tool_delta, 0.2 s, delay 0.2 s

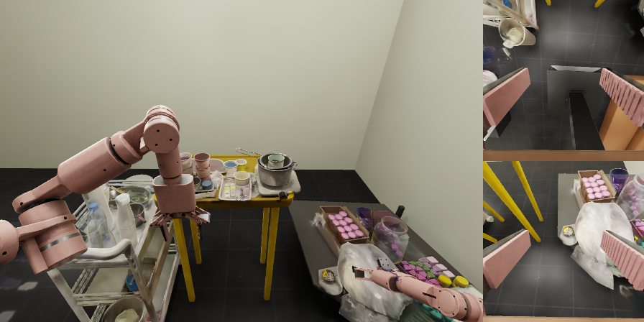R 438 739 511, -3 69 72, 100 4 1, 81. L -153 484 426, 1 100 0, 100 -1 5, 81. Base. Camera 610, 0 50 87, 100 0 0

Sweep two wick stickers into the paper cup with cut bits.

R500500500500500500500 L500500500500500500500 B519494500
